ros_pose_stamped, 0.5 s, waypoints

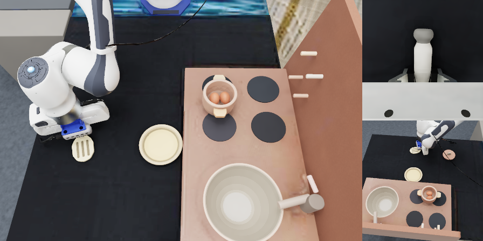R 602 -234 14, 0 0 -100, -29 96 0, 21. Camera 946 94 737, -46 -2 -89, -1 100 -2
pose: {position: {x: 0.6023, y: -0.2344, z: 0.0140}, orientation: {x: 0.144, y: -0.990, z: 0.001, w: 0.003}}
gripper: {position: 0.0207}

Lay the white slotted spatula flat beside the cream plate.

pose: {position: {x: 0.6035, y: -0.2255, z: 0.0524}, orientation: {x: 0.146, y: -0.989, z: 0.000, w: 0.003}}
gripper: {position: 0.0141}
